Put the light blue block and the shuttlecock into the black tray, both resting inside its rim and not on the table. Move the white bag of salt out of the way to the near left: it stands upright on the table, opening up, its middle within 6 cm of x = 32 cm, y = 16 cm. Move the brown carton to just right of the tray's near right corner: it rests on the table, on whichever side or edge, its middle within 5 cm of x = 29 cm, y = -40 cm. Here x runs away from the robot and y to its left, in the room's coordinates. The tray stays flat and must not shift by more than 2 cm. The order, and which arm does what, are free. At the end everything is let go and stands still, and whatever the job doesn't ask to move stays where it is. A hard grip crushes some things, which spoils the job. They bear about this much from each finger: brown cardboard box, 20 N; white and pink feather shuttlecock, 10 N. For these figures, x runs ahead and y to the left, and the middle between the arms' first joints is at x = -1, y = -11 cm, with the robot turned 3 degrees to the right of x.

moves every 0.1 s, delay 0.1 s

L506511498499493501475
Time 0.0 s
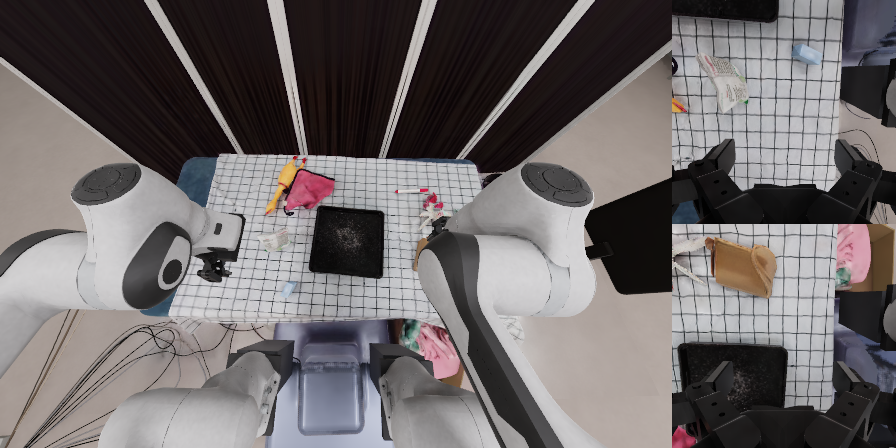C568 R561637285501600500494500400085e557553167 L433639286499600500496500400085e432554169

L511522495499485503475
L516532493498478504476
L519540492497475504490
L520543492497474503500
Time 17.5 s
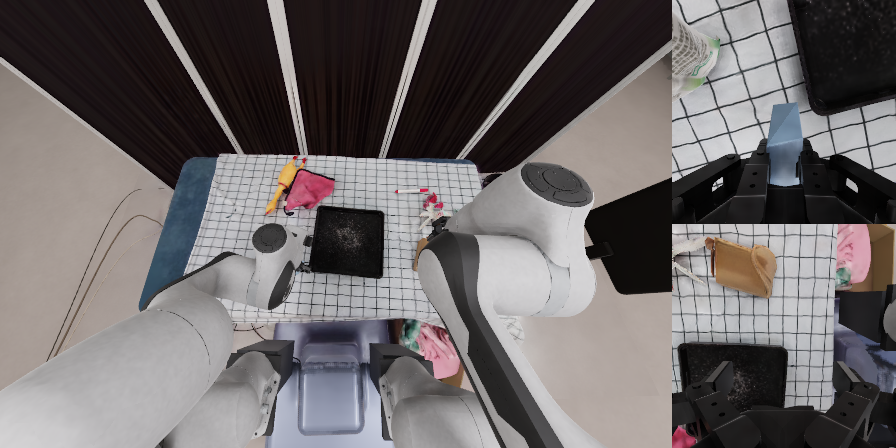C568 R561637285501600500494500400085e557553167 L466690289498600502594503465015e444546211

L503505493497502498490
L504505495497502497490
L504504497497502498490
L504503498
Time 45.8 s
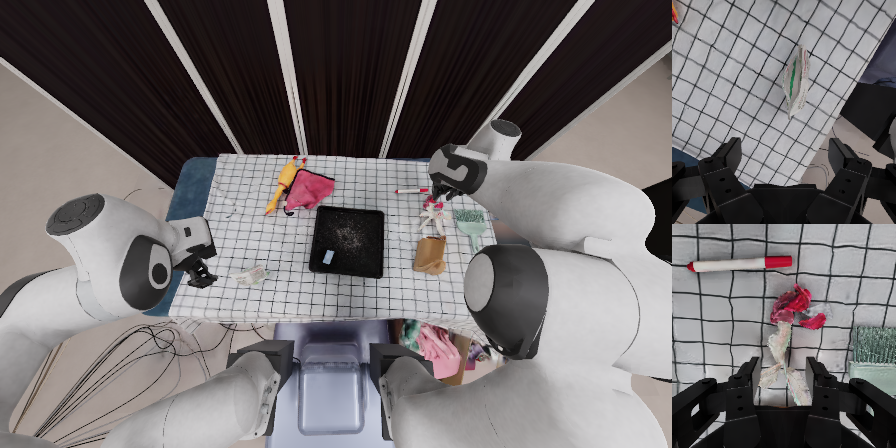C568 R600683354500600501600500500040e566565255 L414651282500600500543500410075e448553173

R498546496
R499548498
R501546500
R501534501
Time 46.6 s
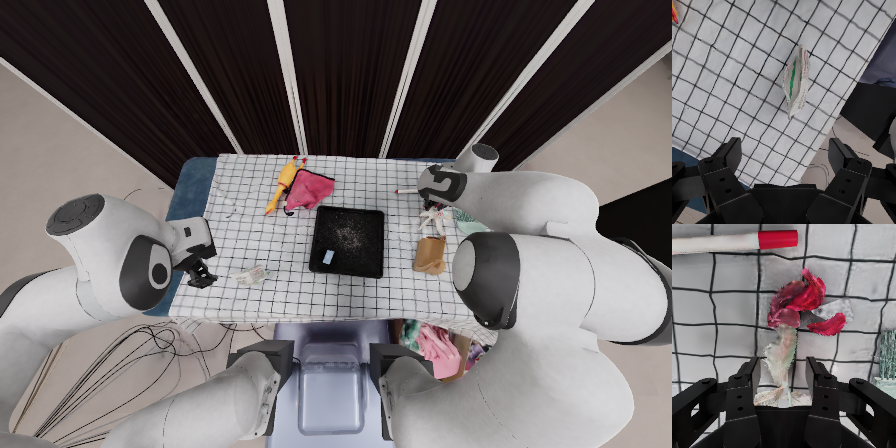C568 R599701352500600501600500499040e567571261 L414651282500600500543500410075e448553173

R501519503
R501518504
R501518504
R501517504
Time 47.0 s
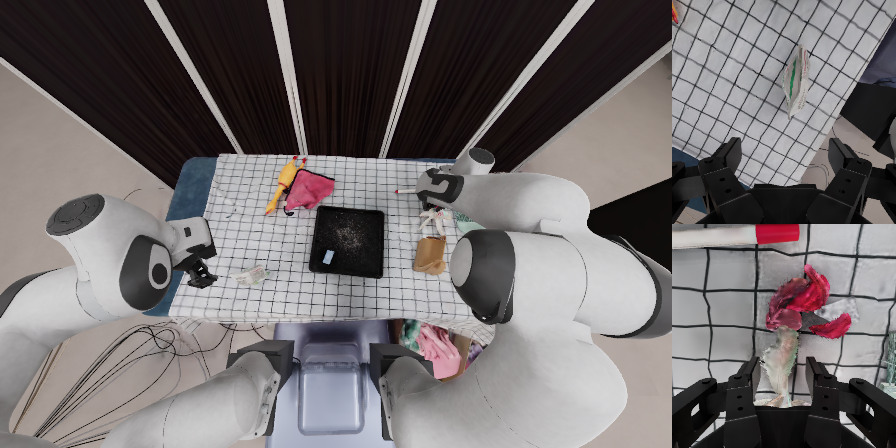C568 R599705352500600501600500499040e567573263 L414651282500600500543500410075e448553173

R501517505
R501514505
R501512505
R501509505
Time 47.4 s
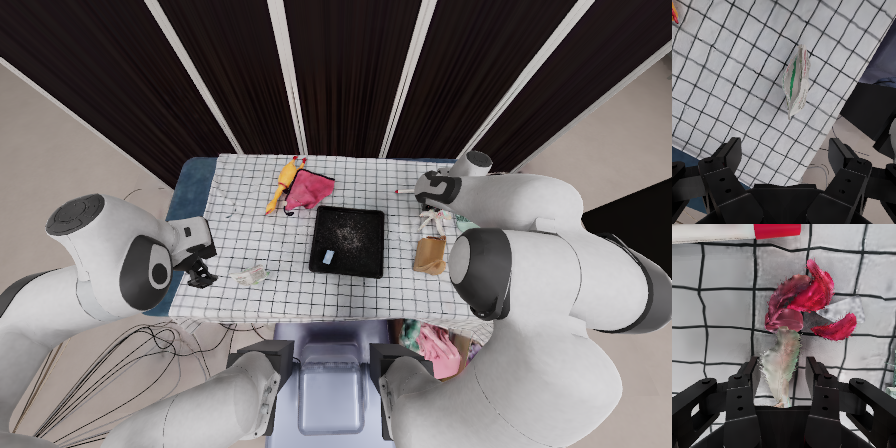C568 R599708352500600501600500499040e567574264 L414651282500600500543500410075e448553173

R501508506
R501507506
R501507506
R501507505
R501506503
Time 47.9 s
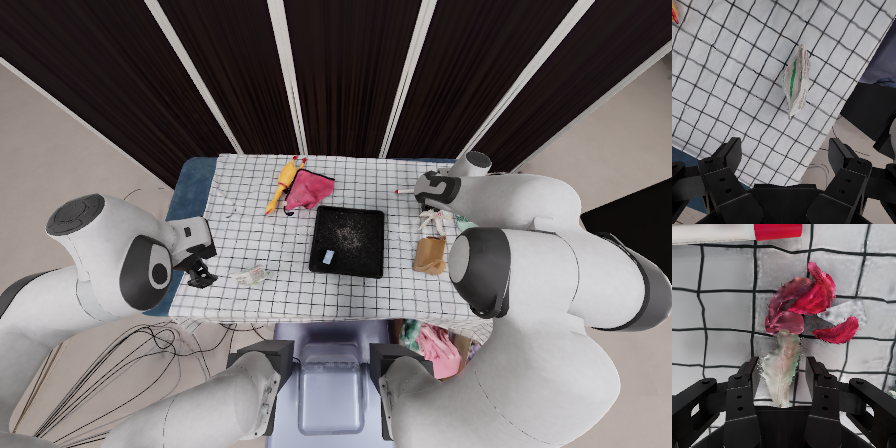C568 R599708353500600501600500500040e568575264 L414651282500600500543500410075e448553173

R501504502
hold
hold
R499497500
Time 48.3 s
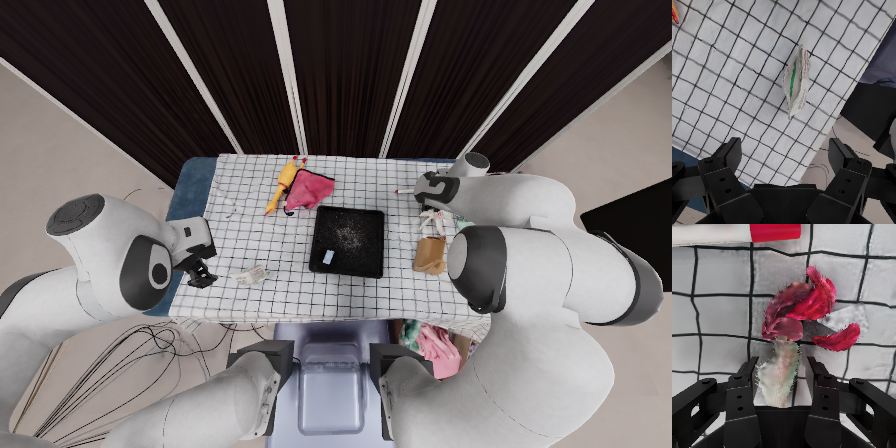C568 R600710353500600501600500500040e568576266 L414651282500600500543500410075e448553173

R499497499
R499498498
R499498498
R499498498
R499498498
R499498498
R499498498
R499498498
R499498498
R499498498
R499499497
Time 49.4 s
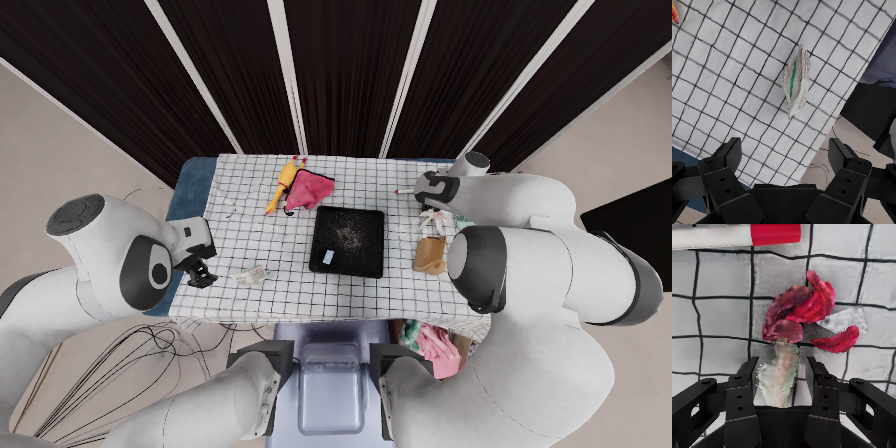C568 R600710354500600501600500500040e568576266 L414651282500600500543500410075e448553173

R499499497
R499500497
R499500497
R499500498
hold
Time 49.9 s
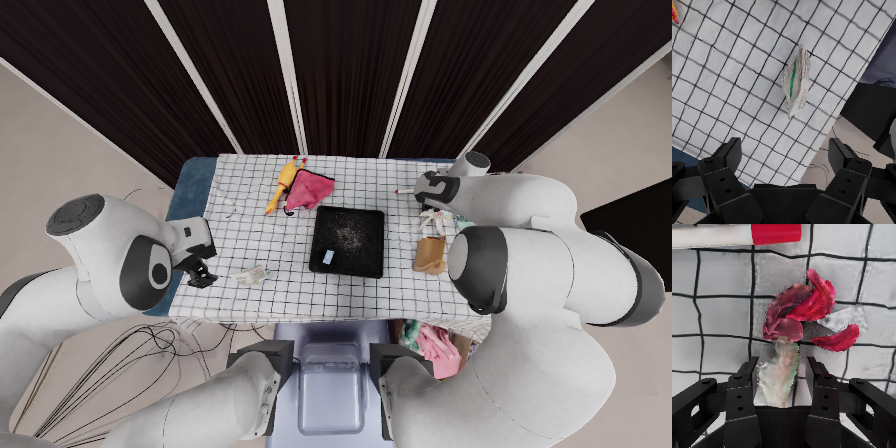C568 R600710354500600501600500500040e568576265 L414651282500600500543500410075e448553173

hold
hold
hold
R500500500499500500470
R500500500499500500470
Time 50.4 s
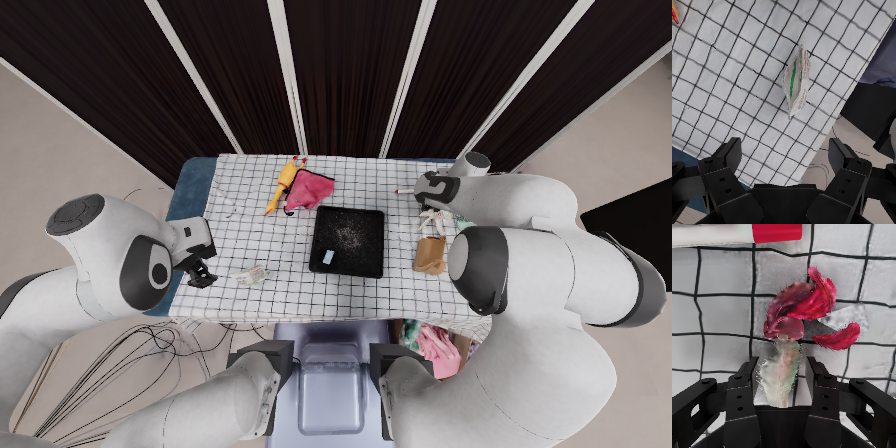C568 R599710353499600501600501500038e568576265 L414651282500600500543500410075e448553173

R500500500500500500473
R501500500500500500488
hold
hold
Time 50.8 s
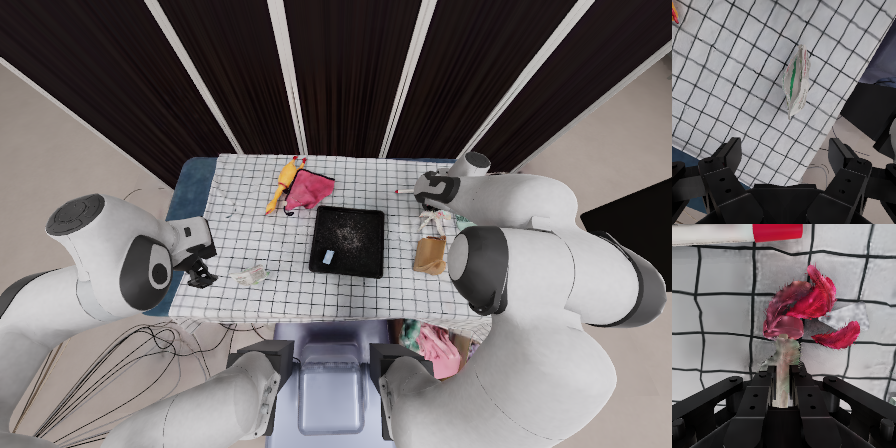C568 R599710353499600501600501500010e568575265 L414651282500600500543500410075e448553173

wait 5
R501480501
R501460501
R501442500
R502431499
R503448497
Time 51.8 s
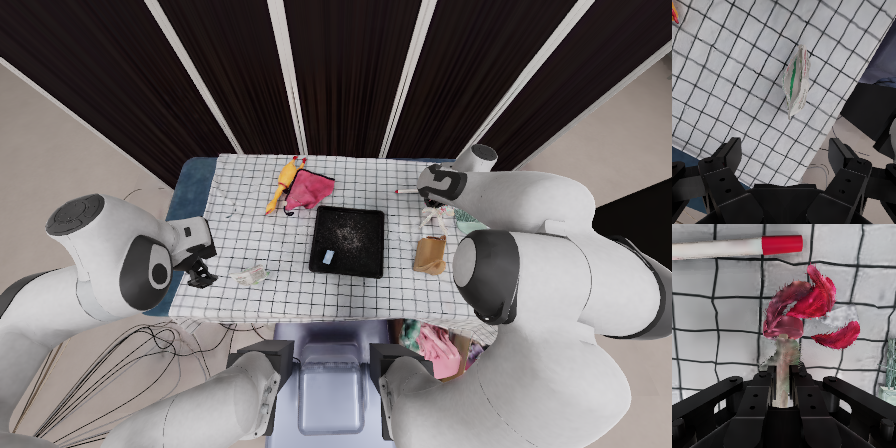C568 R598700354498600501600502500010e568571262 L414651282500600500543500410075e448553173

R504471495
R505493494498500496500
R506507493498500496500
R505509495498500497500
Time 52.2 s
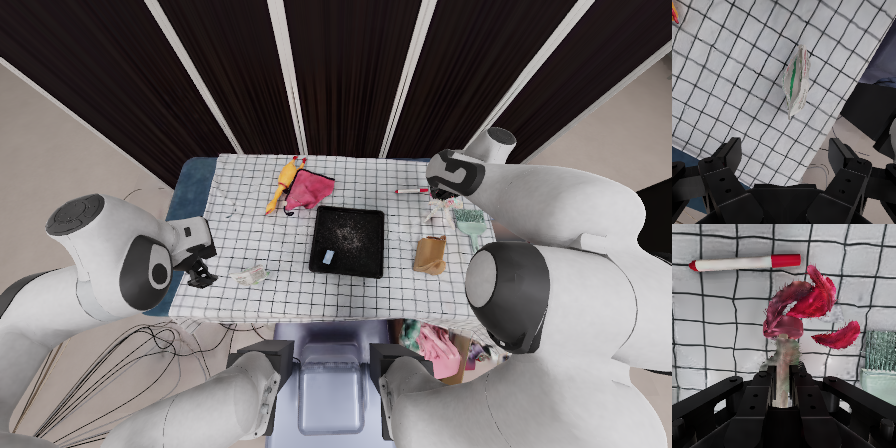C568 R598688354497600502600503500010e567566256 L414651282500600500543500410075e448553173

R504505500
R503501505
R502499507
R501498507
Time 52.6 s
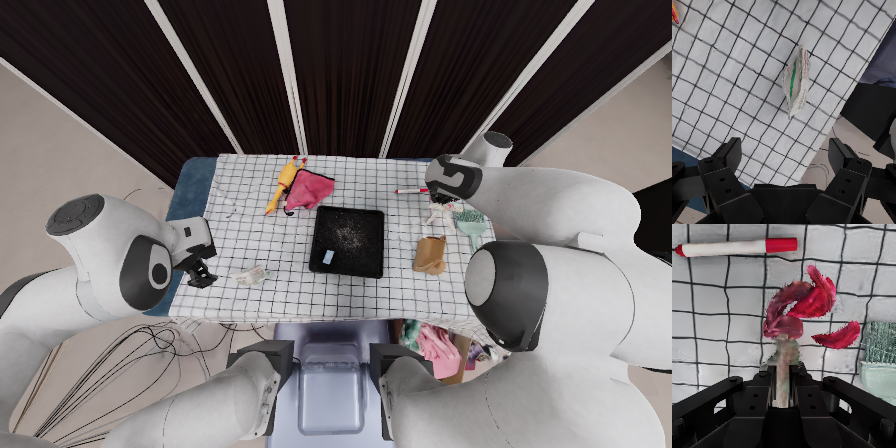C568 R599690352499600500600501500010e567566256 L414651282500600500543500410075e448553173

R500498506
R500499505
R501500504
R501500502
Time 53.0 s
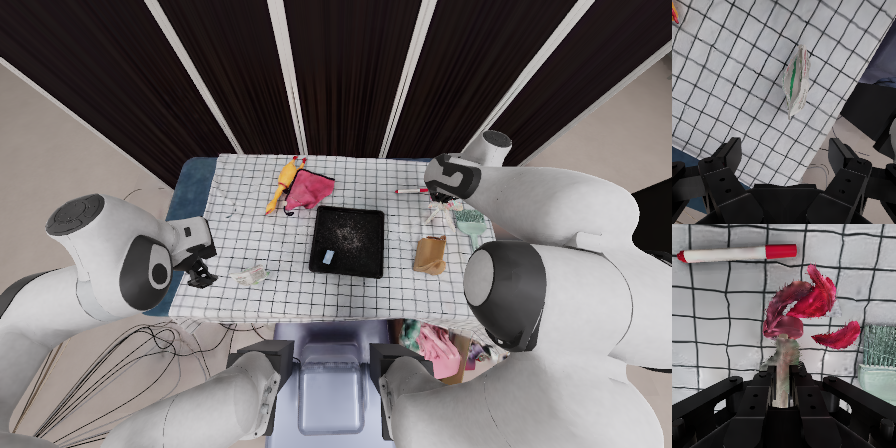C568 R599689353499600501600501500010e567566256 L414651282500600500543500410075e448553173

hold
hold
hold
hold
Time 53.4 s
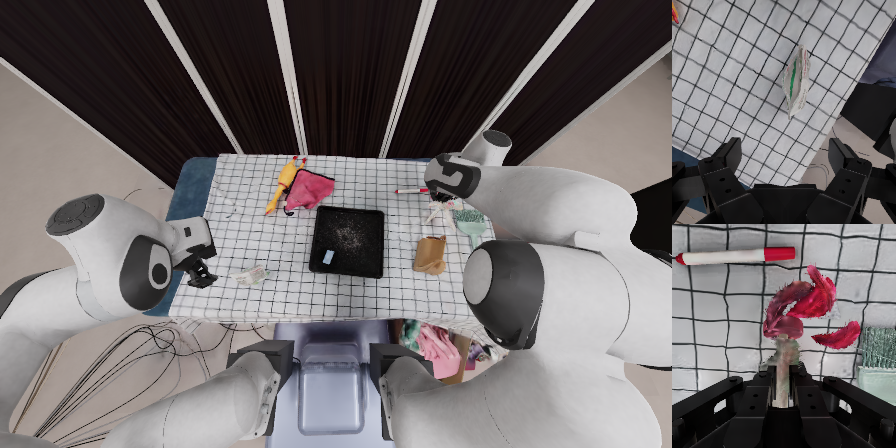C568 R600690353499600501600501500010e567566256 L414651282500600500543500410075e448553173

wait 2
R485500495500504500500
R471499491500507500500
R459499487500510500500
R451498482500510500500
R450496477500511500500
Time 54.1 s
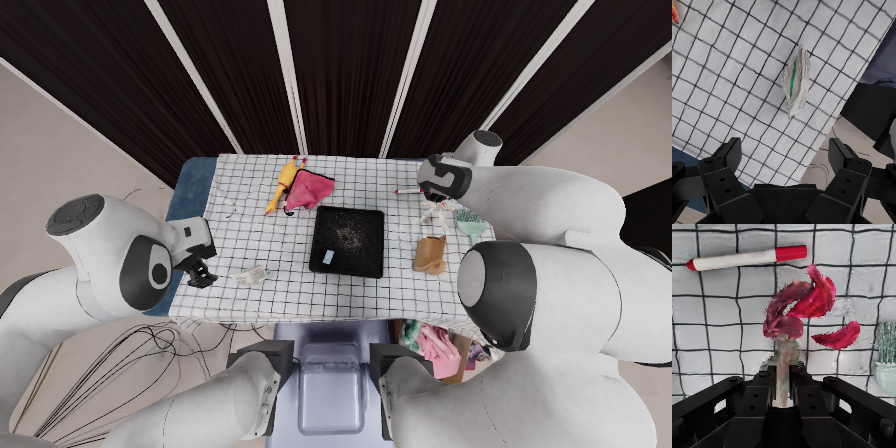C568 R592691353500600500600500493010e565566256 L414651282500600500543500410075e448553173

R452493475501511500500
R454492473501511500500
R455492473501511500500
R456492473501511500500
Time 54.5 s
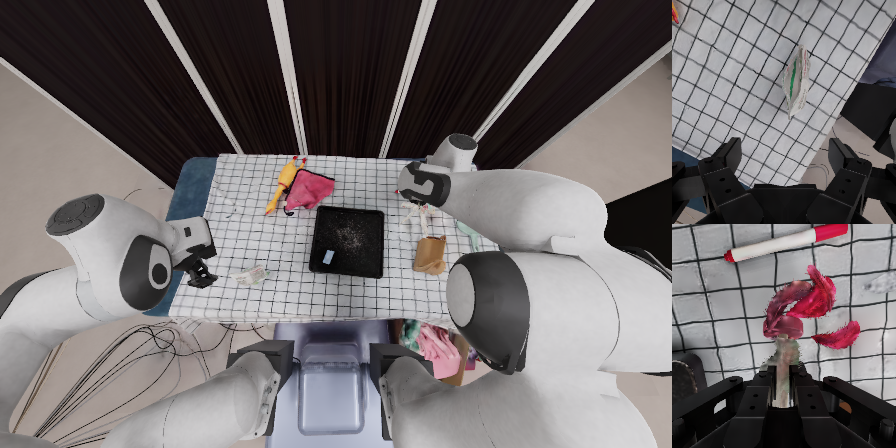C568 R577691350500600499598500481010e559563254 L414651282500600500543500410075e448553173

R455493473502511500500
R455493474502511500500
R455494474501511501500
R455494474501511501500
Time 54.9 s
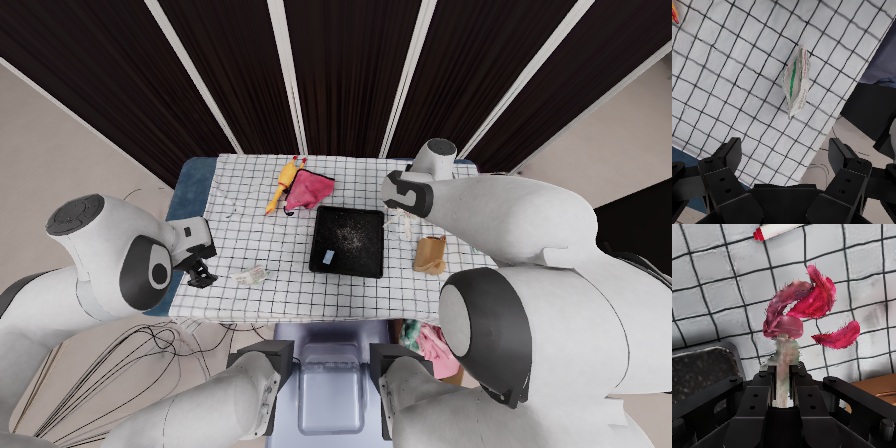C568 R564690345501600499595499470010e555560250 L414651282500600500543500410075e448553173

R455494475501511501500
R455494475502511501500
R454494475502511501500
R454494475502511501500
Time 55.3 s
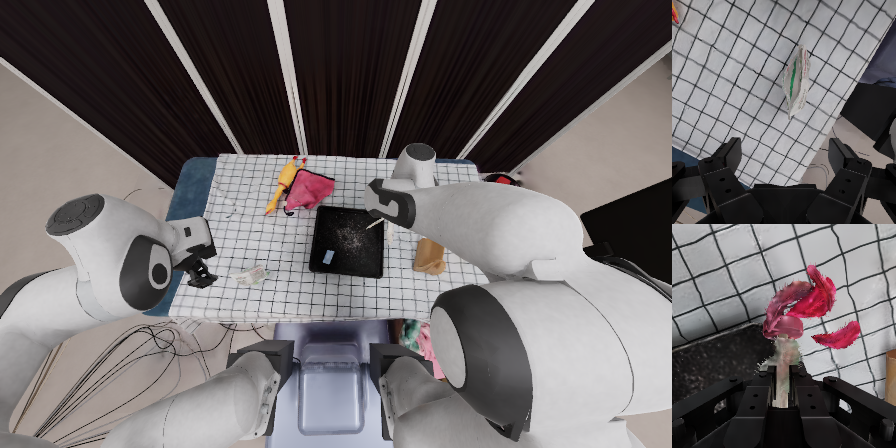C568 R550690341500600499591499458010e551559247 L414651282500600500543500410075e448553173

R455494475501511500500
R455494475501511500500
R455494475501511501500
R456494475501510501500
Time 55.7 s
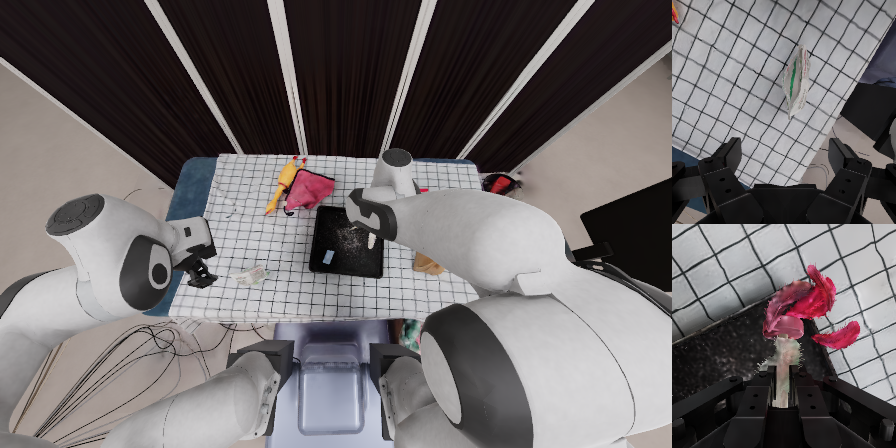C568 R535690337501600500585499448010e547557244 L414651282500600500543500410075e448553173

R458502476501510501500
R460510477501510501500
R467514479501509501500
R479523484501506501500
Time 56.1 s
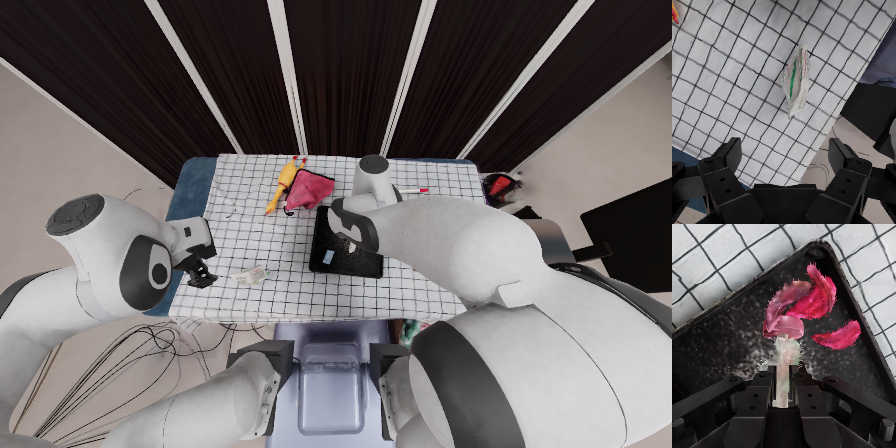C568 R522691332501600500579499439010e544557243 L414651282500600500543500410075e448553173

R491529490501503501500
R499532493
R501530495
R500526495
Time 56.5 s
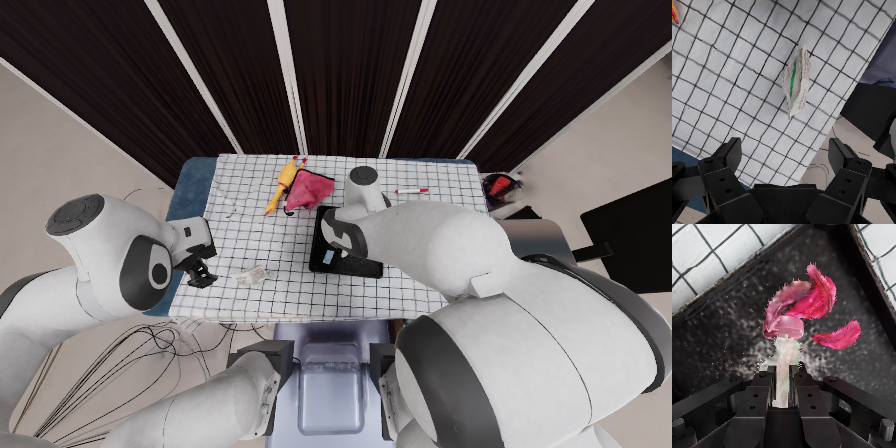C568 R518698330501600500577499436010e541559245 L414651282500600500543500410075e448553173

R499520496
R498512496
R497508497
R497507497
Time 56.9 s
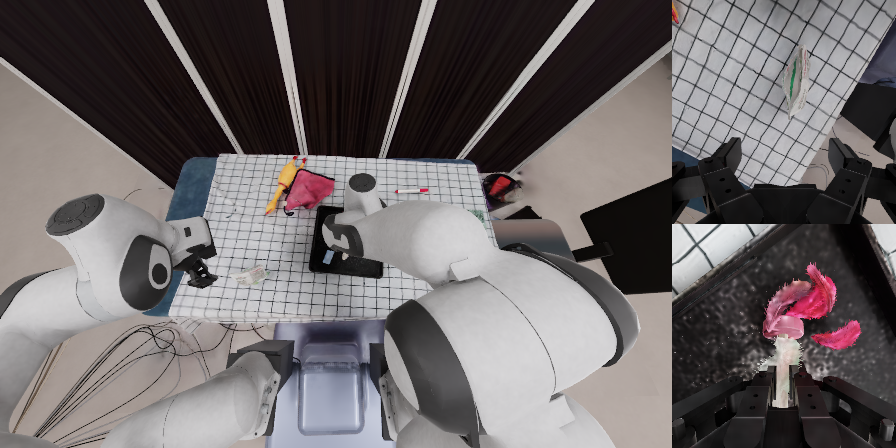C568 R519704329502600500577499436010e540562248 L414651282500600500543500410075e448553173

R497508497
R497510497
R497510497
R497509497
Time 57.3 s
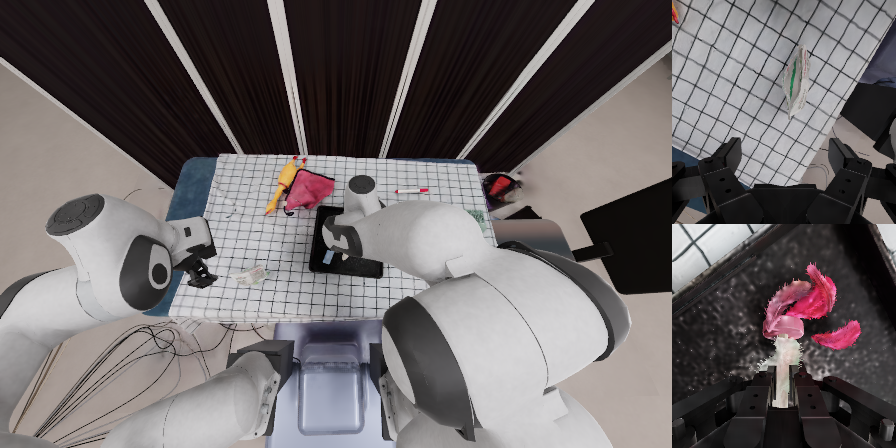C568 R519706329502600500577499437010e539563249 L414651282500600500543500410075e448553173

R497506498
R497504498
R497502498
R497502499
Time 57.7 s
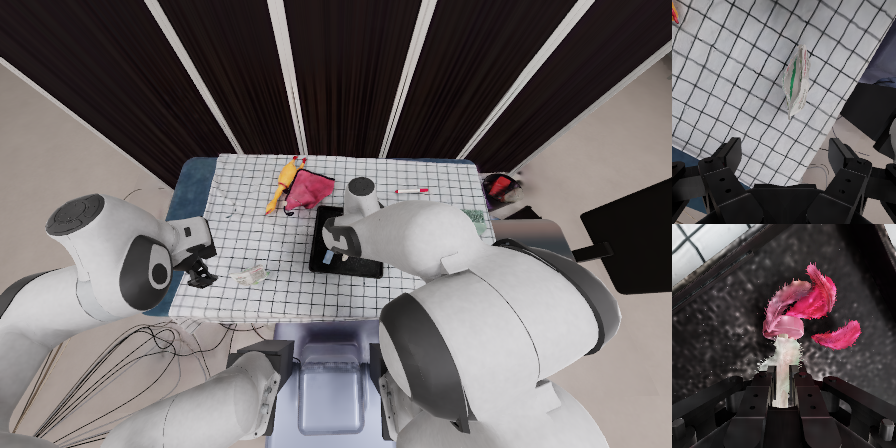C568 R519708329502600500577498437010e539563250 L414651282500600500543500410075e448553173

R497502499
R497502498
R497502498500501502528
R498501498500501502528
R499501498500501501526
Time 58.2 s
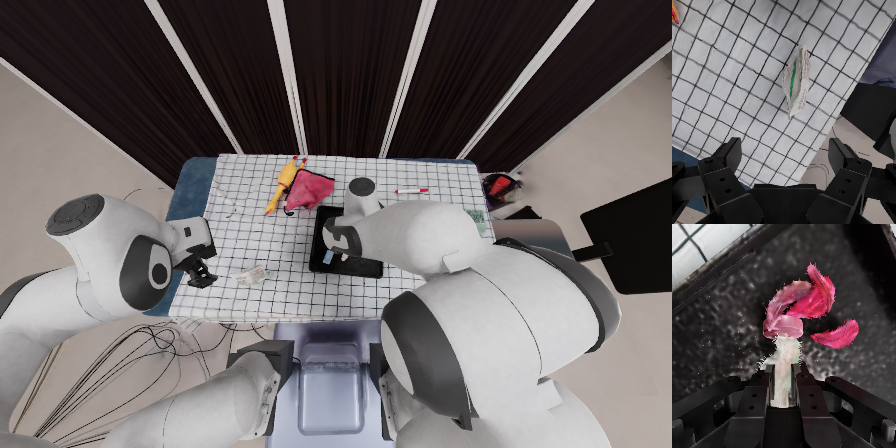C568 R518708329501600501577500436019e539564251 L414651282500600500543500410075e448553173

R499500498500500501514
R500500498
R501500498
R501500498
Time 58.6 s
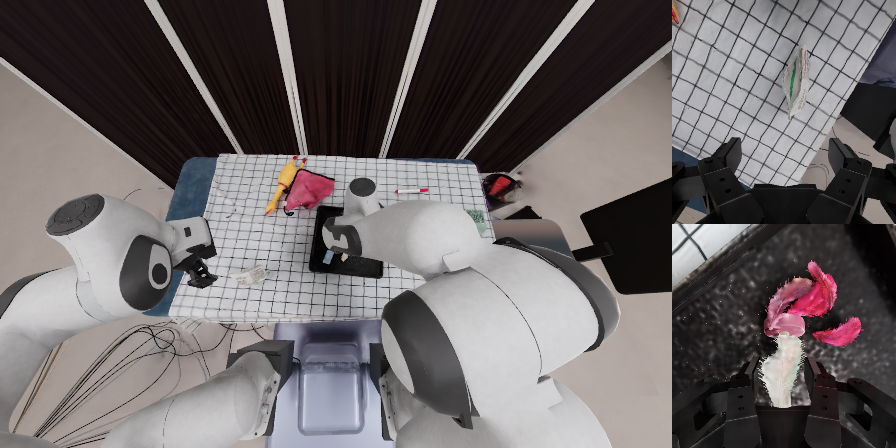C568 R518708329500600501576500435038e540564251 L414651282500600500543500410075e448553173

R501499498
hold
hold
hold
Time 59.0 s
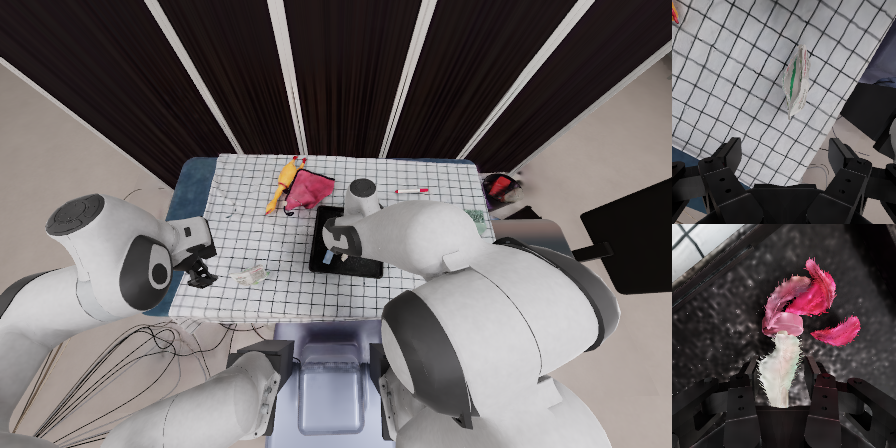C568 R518708329500600501576500436038e540564251 L414651282500600500543500410075e448553173

R500498500
hold
hold
hold
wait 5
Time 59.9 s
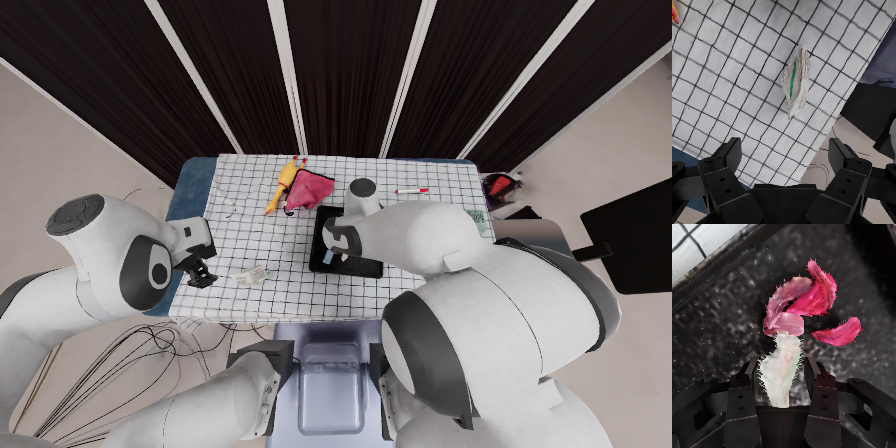C568 R518708329500600501577501436038e540564251 L414651282500600500543500410075e448553173

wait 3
R501478499
R501455499
R501434499
R502421497
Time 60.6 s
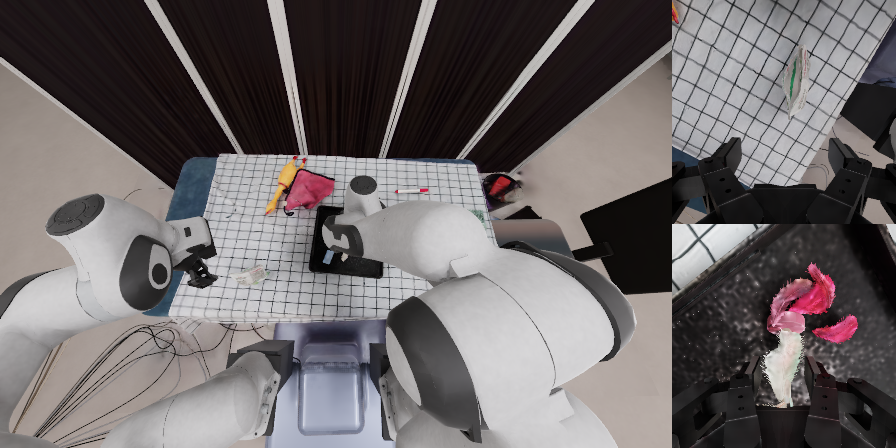C568 R517703329499600501577501436038e541561247 L414651282500600500543500410075e448553173

R513421496500501498540
R525427494500502498540
R541453493499504497540
R552477492499506496533
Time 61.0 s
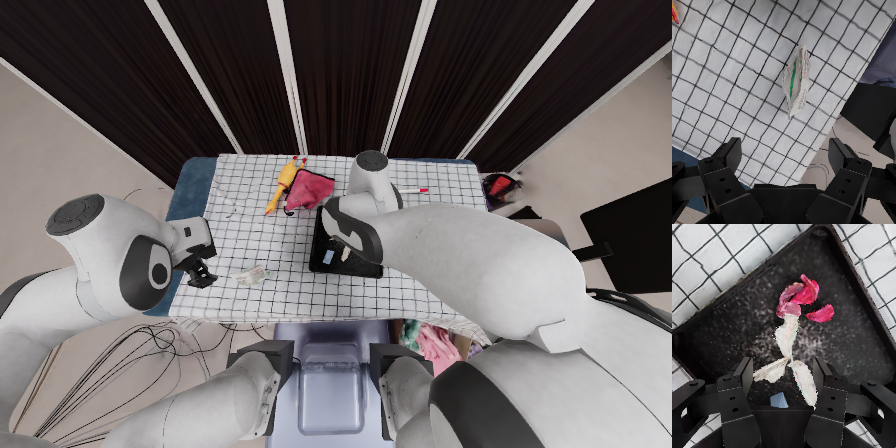C568 R518679329496600501576504435058e547553235 L414651282500600500543500410075e448553173

R558495493499506495521
R558504493499506495509
R556506494499505495500
R555503495500505496500
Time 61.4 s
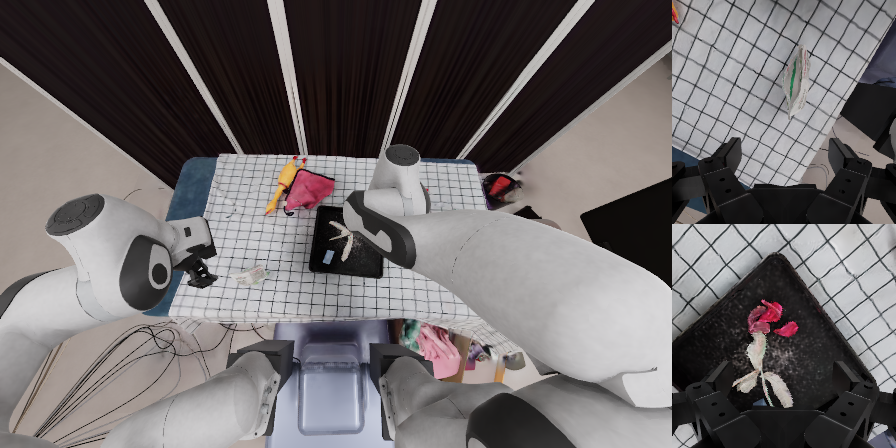C568 R533675327497600500571503429085e552550229 L414651282500600500543500410075e448553173

R554501496500505496500
R554499497501505496500
R554499497501505496500
R540499498501503496500
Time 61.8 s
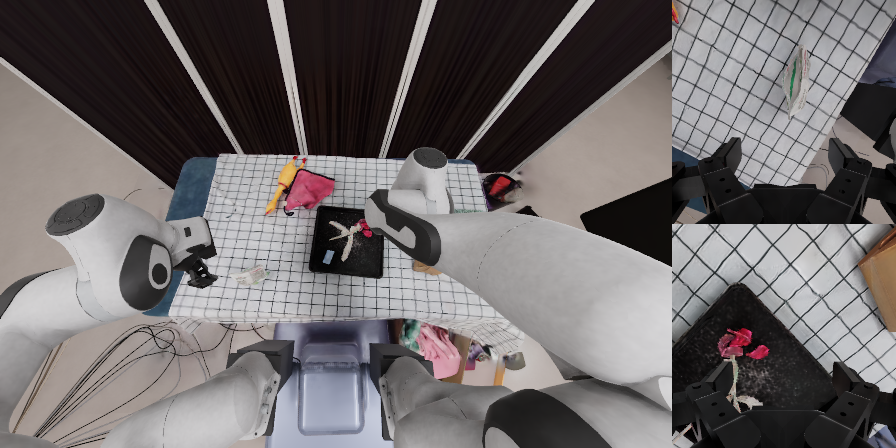C568 R548676325497600499566502425085e555549227 L414651282500600500543500410075e448553173

R540500498501503496500
R542500498501504496500
R549500498501504496500
R540500499501503496500
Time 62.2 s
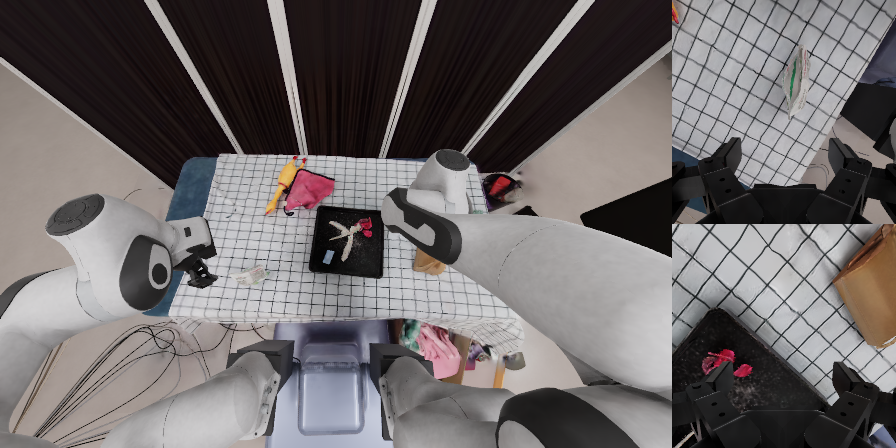C568 R559676324497600499562501421085e558549226 L414651282500600500543500410075e448553173

R542500498501503496500
R543500498501504496500
R549500497501504496500
R554501497501505496500
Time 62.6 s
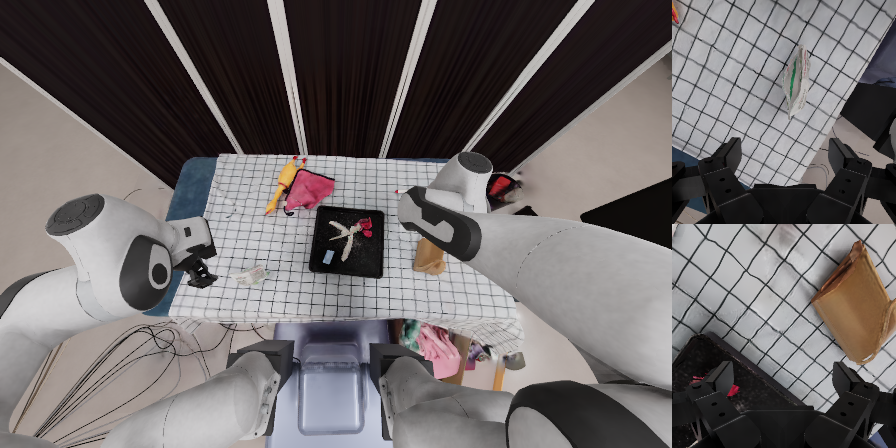C568 R570676323497600500558502418085e560549226 L414651282500600500543500410075e448553173

R556502497500505496500
R556503497500506496500
R554510498500505496500
R552516499500504496500
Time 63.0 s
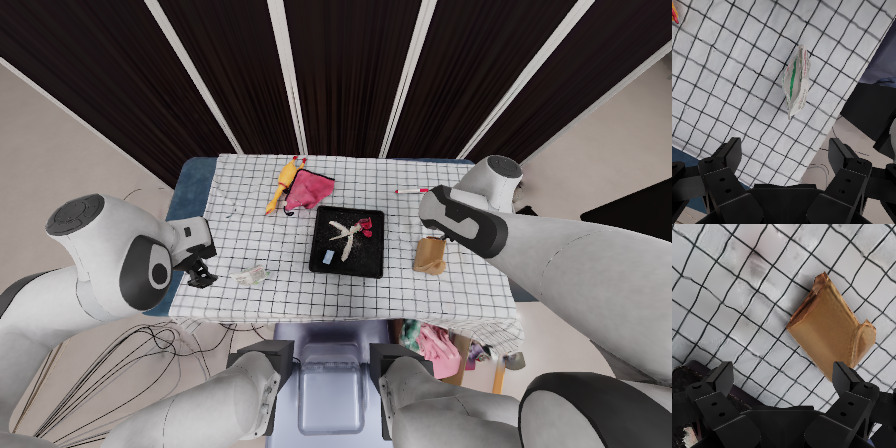C568 R585676321497600501552502415085e562549226 L414651282500600500543500410075e448553173

R549521501499503497500
R537520503499503497500
R531521505499503498500
R527519508499502498500
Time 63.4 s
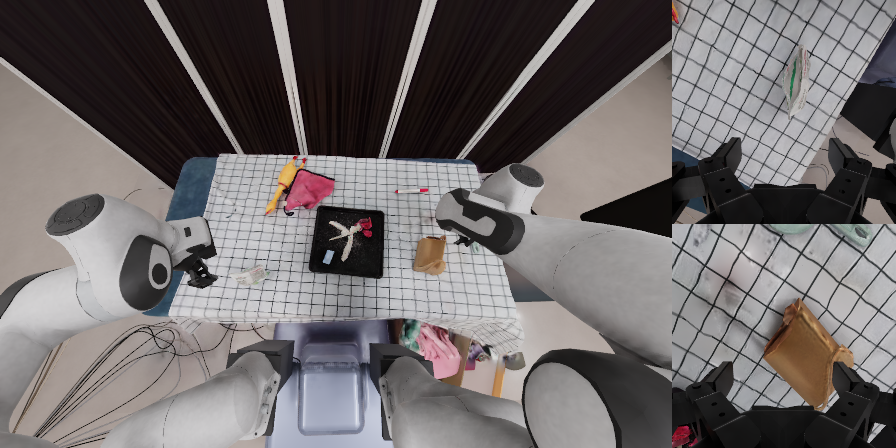C568 R596679319498600501549502413085e564549228 L414651282500600500543500410075e448553173

R525517509
R525515510499502498500
R523513510500502498500
R521512510
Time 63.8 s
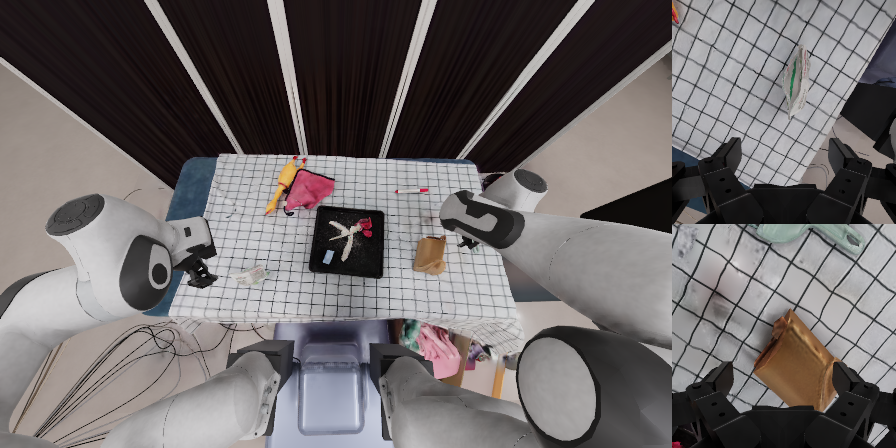C568 R602684318498600501548502412085e565551231 L414651282500600500543500410075e448553173

R519511510
R518510509
R518510509
R518510509499501497500
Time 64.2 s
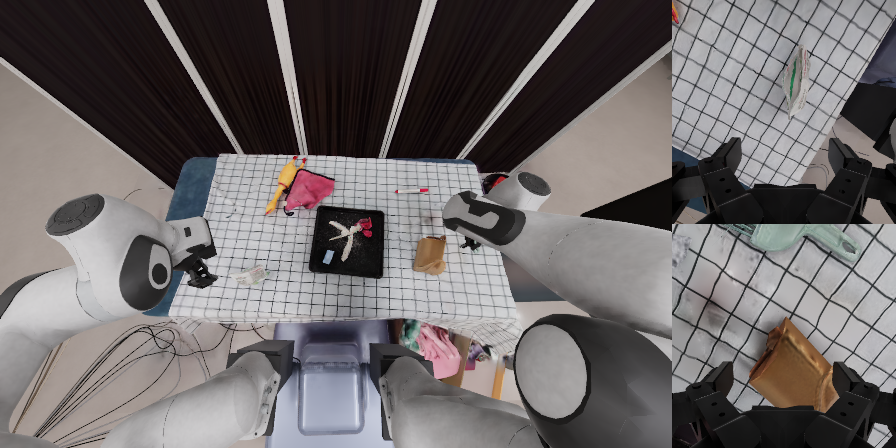C568 R605685318498600501547502412085e566552233 L414651282500600500543500410075e448553173

R516509510
R513508510
R511506510
R510505510
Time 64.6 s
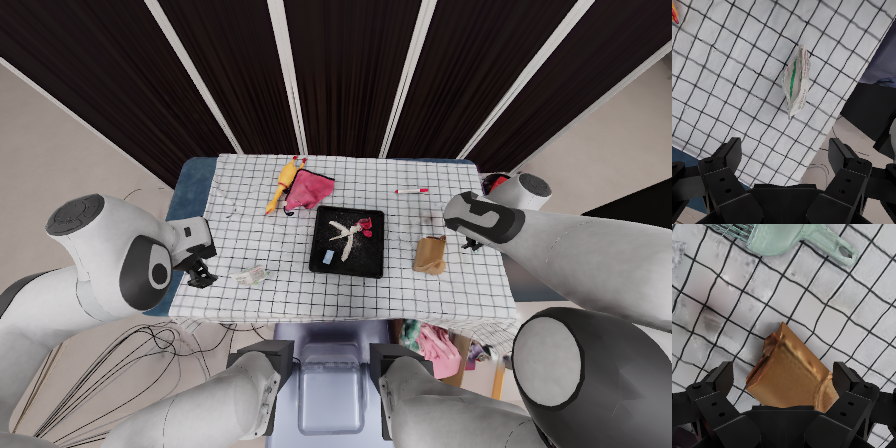C568 R606686318499600501546502411085e566552234 L414651282500600500543500410075e448553173

R510505510
R510505509
R509505508
R506505506
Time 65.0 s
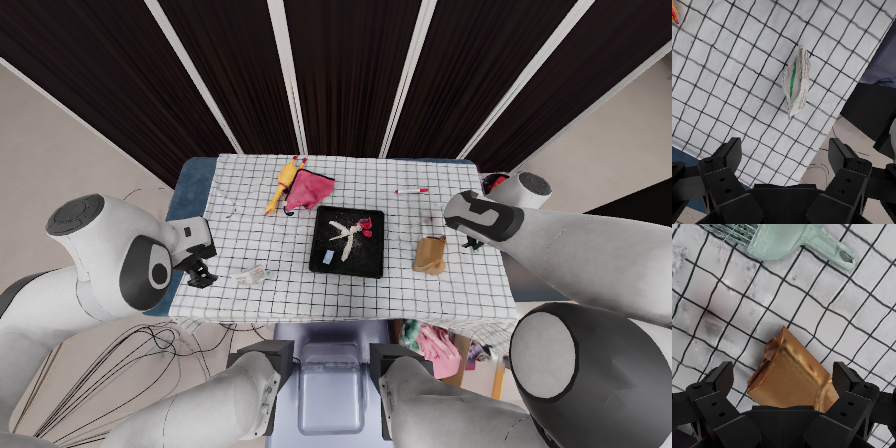C568 R608687319500600501546501411085e566553236 L414651282500600500543500410075e448553173

R503503504
hold
R498498500
R497497499
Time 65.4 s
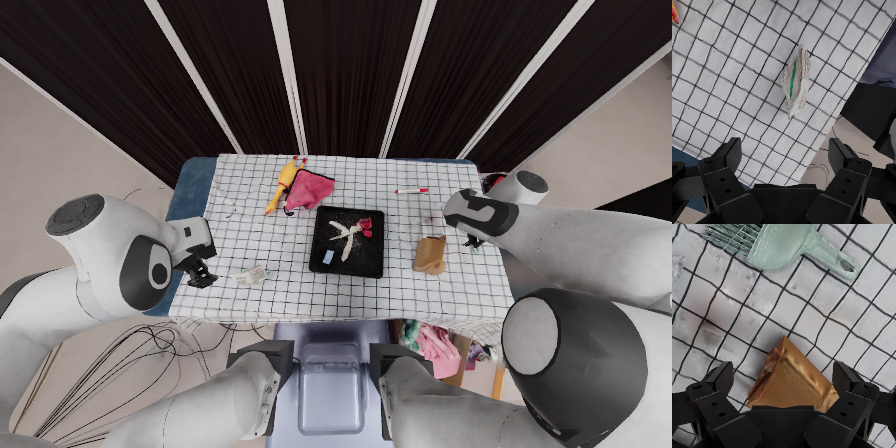C568 R610688320501600500546500411085e566554239 L414651282500600500543500410075e448553173

R498497498
R498497498
R499497498
R499497498
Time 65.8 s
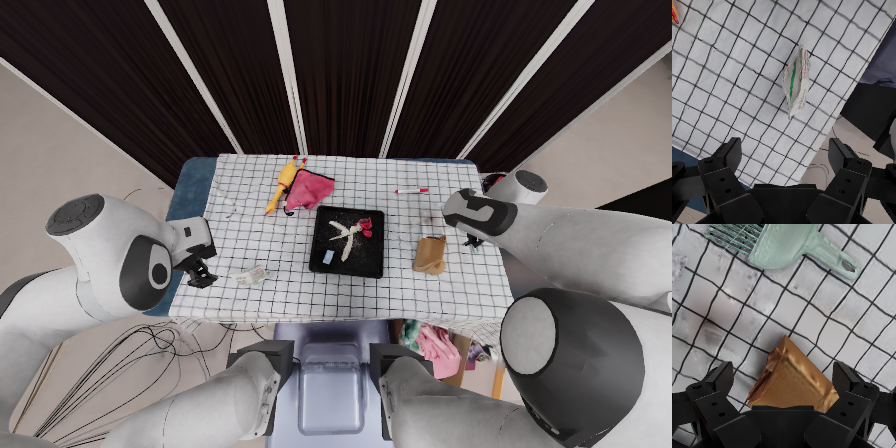C568 R609688321501600500546500411085e566554239 L414651282500600500543500410075e448553173

R498497498
R498498498
R498498497
R498499497
R498500497
R498500496
